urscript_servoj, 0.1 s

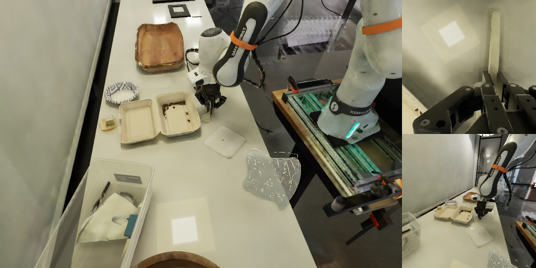R joints -23 27 -5 -136 7 163 -88, 424 -241 14, -2 0 -100, -80 59 2, 12. Camera 651 474 716, -17 -64 -75, -97 25 0
servoj([-0.4069, 0.4673, -0.0874, -2.3772, 0.1173, 2.8419, -1.5381])
rq_move(220)

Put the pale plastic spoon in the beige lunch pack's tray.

servoj([-0.4392, 0.4892, -0.0595, -2.3640, 0.1280, 2.8638, -1.5738])
rq_move(255)
